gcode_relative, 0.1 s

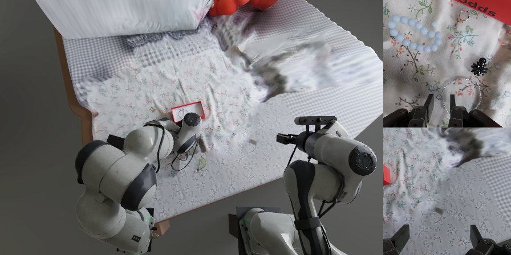R 346 -352 393, 47 0 -88, 4 -100 2, 88. L 397 46 38, -2 1 -100, 64 -77 -2, 27. Camera 75 49 1190, 35 -1 -94, 2 -100 2

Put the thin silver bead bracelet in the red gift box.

T2 G91 G1 X-0.2 Y0.1 Z-0.7 A0.0 B0.0 C0.0 S26.9
